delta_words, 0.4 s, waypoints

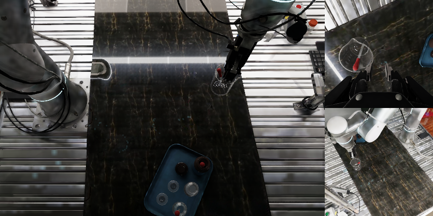R 199 675 375, -11 98 -14, -32 -17 -93, 27. Camera 837, -1 93 37, 100 1 0

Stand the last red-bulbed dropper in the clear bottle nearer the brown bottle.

R right 8 up 3 away 57 tipaway 2 cw 14 tipright 5 close 1
